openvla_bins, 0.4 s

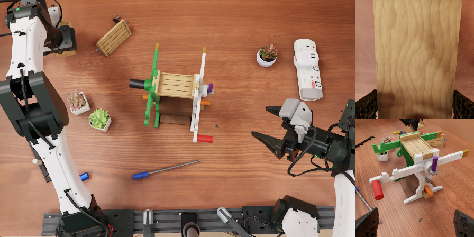R 193 10 669, -77 -33 54, 52 -82 24, 66. L -359 -224 936, -3 4 100, 98 -19 4, 62. Camera 880, -1 -30 -95

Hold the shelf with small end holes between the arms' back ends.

128 128 128 128 128 128 233 138 124 98 149 121 148 58
